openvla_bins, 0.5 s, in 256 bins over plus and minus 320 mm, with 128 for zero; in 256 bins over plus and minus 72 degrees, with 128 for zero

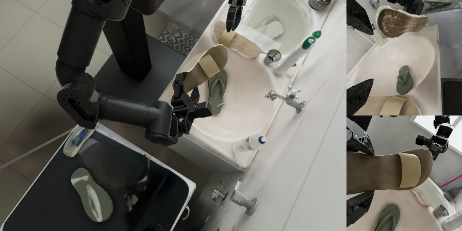R 74 -154 955, 26 -79 55, 53 60 60, 80. L 237 -328 966, -11 89 43, 41 -36 84, 95. Camera 996, 1 -26 -96

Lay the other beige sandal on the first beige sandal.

148 92 123 183 117 164 173 107 136 115 66 118 126 254
